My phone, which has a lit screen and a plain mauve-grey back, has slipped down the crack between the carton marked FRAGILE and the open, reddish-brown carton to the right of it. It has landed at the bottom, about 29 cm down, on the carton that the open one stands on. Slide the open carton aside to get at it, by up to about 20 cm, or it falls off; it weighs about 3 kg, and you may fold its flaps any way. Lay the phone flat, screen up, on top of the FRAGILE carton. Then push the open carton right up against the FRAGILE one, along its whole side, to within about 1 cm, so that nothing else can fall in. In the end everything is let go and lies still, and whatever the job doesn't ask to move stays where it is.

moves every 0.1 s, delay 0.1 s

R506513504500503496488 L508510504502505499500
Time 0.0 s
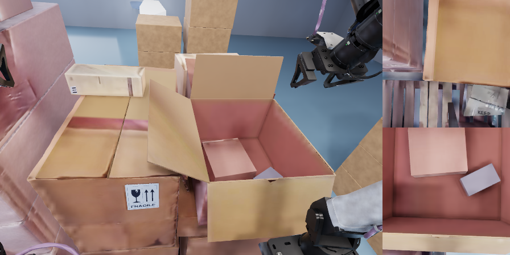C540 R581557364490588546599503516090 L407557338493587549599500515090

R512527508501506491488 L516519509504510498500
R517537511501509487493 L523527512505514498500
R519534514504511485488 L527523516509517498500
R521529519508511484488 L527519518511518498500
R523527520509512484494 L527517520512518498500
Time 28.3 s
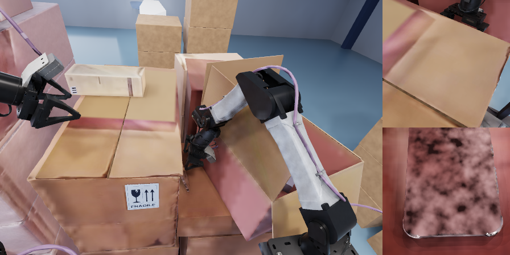C540 R508660388455589498505500400088 L437575352567558546556501417090

R493533497
R491534497501498500500
R491520501
R491513505503499502500
R491510507504499502500
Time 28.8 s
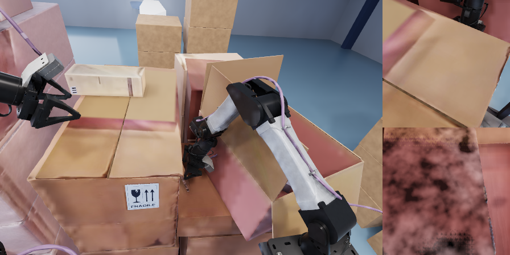C540 R508673386457590494505496400088 L437575352567558546556501417090

R492508506504499502500
R494511502
R495511500
R494512501
R494508501
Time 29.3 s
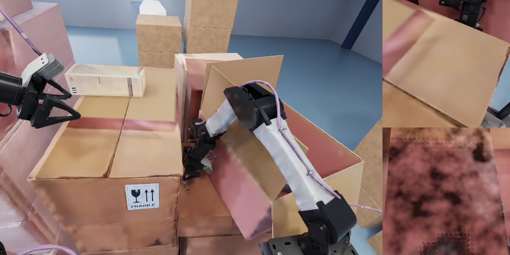C540 R507677387456590495505498400088 L437575352567558546556501417090

R494507501
R494506501
R494508502
R495509501
R495508500
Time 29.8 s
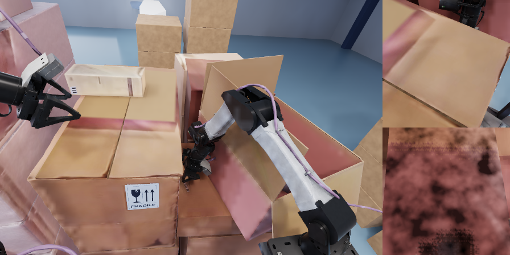C540 R506680387455589496505498400088 L437575352567558546556501417090

R495504500
R495501501
R495500502
R495500501
R496500501
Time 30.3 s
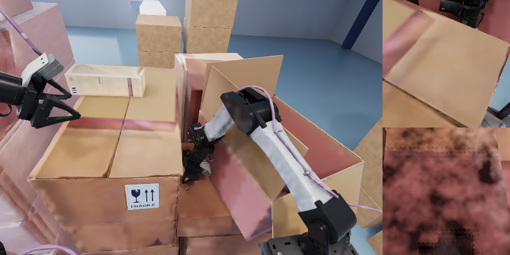C540 R506681387455589496505498400088 L437575352567558546556501417090

R496500500
R496500500
R496500500
R496501500
R496500500
R496501500
R496500500
R496501500
R496501500
R496500500
R496500500
R496501500
R496500500
R496500500
R496500500
R496500500
R496500500
R497501500
R498501500
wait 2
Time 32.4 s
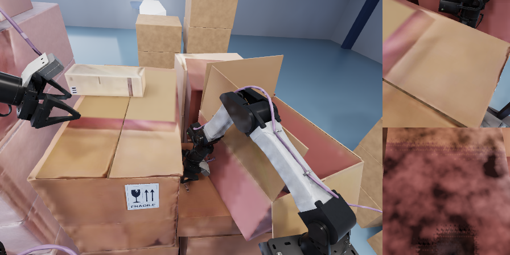C540 R505681387455589497506499400088 L437575352567558546556501417090

hold
R501501500500500500473 L507504503495497494500
R501501499500500500473 L513508505490494488500
R505488493501500500486 L518511507486492483500
R509475487502500500488 L522515507483491480500
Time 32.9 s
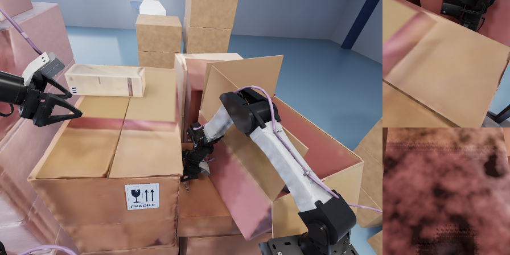C540 R505681387455589497506500400074 L438576353568556547559496419090

R509475487502500500488 L516512506486493483500
R507463488503499501488 L516512507485492483500
R501450499508499504490 L517513508484492481500
R497449506509499504490 L515512506486494484500
R495444509513498506490 L515513506486494484500
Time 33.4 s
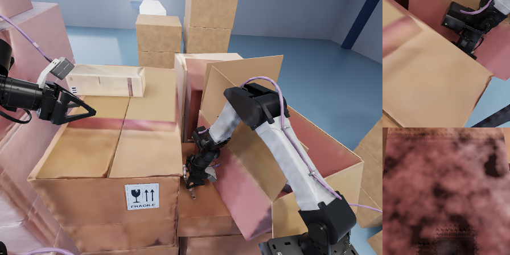C540 R511677377457590493506496400074 L444579355574550545563473427090

R495444508517497507490 L514512507487493484500
R499446501517496507490 L516512506487494485500
R498443502519495508490 L516512506486494484500
R495440508523494509490 L515510508487493484500
R495438510524494510490 L515512507486493484500
